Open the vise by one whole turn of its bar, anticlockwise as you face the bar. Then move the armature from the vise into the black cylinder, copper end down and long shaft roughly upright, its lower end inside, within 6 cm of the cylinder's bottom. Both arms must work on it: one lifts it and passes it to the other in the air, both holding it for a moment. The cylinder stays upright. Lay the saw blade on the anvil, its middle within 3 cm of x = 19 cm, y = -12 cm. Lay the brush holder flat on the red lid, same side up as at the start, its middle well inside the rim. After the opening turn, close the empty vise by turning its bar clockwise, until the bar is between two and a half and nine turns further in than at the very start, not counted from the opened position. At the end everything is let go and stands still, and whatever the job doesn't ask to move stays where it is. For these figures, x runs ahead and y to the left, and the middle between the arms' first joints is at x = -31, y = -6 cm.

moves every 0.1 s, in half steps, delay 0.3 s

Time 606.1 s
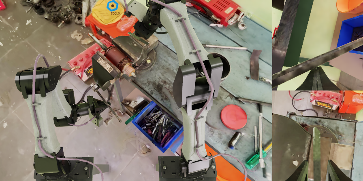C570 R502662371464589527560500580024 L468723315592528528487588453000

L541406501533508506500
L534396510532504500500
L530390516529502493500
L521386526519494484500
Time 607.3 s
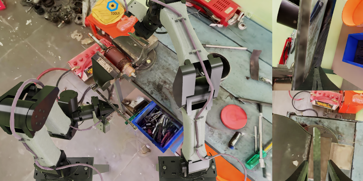C570 R502662371464589527560500580024 L480693305592526528491585448000

L471394552475476471500
L466400559478476472500
L460404566476476473500
L453410571475476471500
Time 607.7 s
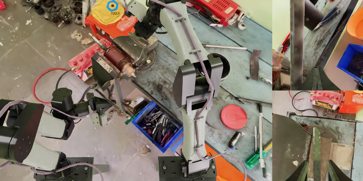C570 R502662371464589527560500580024 L478683307592522532507571430000

L448416575476476473500
L441426580476474473500
L438432583477472475500
L435442584475472476500
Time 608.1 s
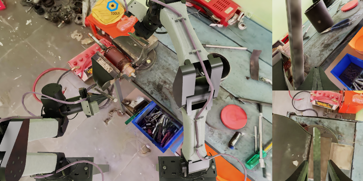C570 R502662371464589527560500580024 L473675311592516535522552418000

L434454587473474476500
L430466588472474479500
L428474589470474480500
L428484589469474482500
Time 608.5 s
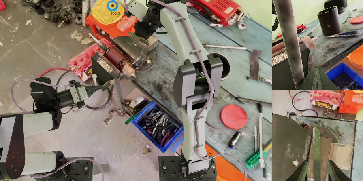C570 R502662371464589527560500580024 L466670317592511539534528410000

L428494585467474481500
L433508581463476483500
L435518575460478481500
L438528572460480481500
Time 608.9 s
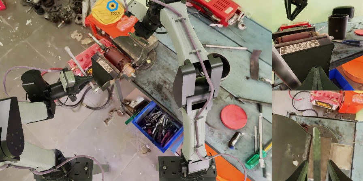C570 R502662371464589527560500580024 L457670326590508542542504409000

L441538567458480482500
L448548559458480482500
L454556553457480483500
L463566543455480484500
